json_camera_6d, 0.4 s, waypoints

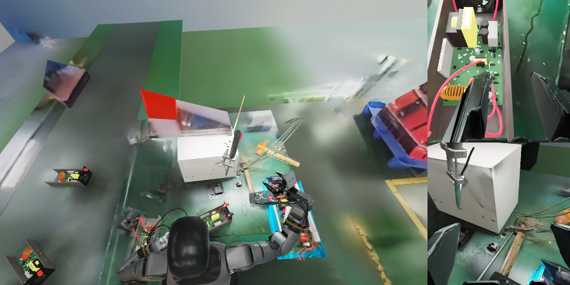R 263 161 867, -55 -42 72, 82 -43 38, 82. L -65 435 917, 75 12 65, 40 71 -59, 35. Camera 1074, -2 -62 -78
{"right": {"position": [0.263, 0.161, 0.867], "rotation": [-0.146, -0.801, -0.581, 0.819, -0.427, 0.383], "gripper": 0.082}, "left": {"position": [-0.065, 0.435, 0.917], "rotation": [0.531, -0.698, -0.481, 0.396, 0.706, -0.587], "gripper": 0.035}}

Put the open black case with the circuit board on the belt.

{"right": {"position": [0.263, 0.161, 0.867], "rotation": [-0.146, -0.801, -0.581, 0.819, -0.427, 0.383], "gripper": 0.082}, "left": {"position": [-0.059, 0.441, 0.929], "rotation": [0.529, -0.700, -0.480, 0.398, 0.704, -0.588], "gripper": 0.034}}
